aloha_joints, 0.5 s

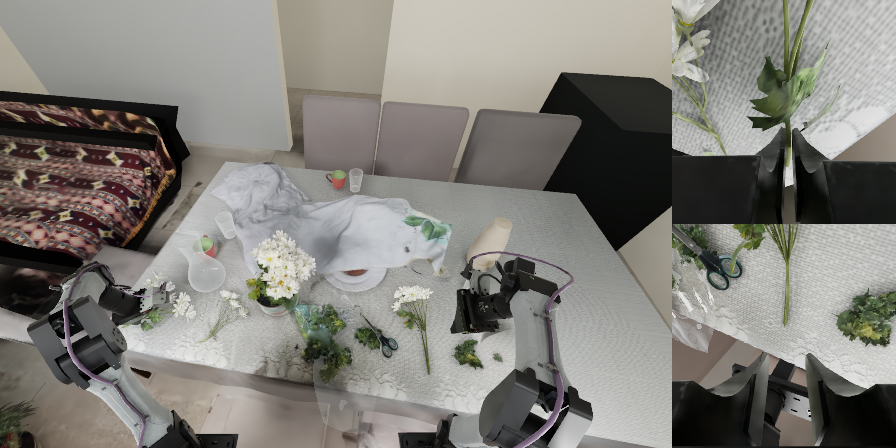R joints -27 86 76 -75 -26 -29, 244 -370 170, 28 35 -90, 10 -94 -33, 31. L joints 40 124 96 -64 13 109, 324 573 39, 12 -18 -98, -93 -35 -5, 4. Camera -55 -34 893, 68 -1 -73, -1 -100 1
[0.697, 2.156, 1.679, -1.114, 0.219, 1.911, 0.05, -0.473, 1.497, 1.328, -1.304, -0.450, -0.507, 0.35]

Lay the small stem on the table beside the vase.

[0.692, 2.185, 1.672, -1.151, 0.232, 1.914, 0.00, -0.473, 1.497, 1.328, -1.304, -0.450, -0.507, 0.35]
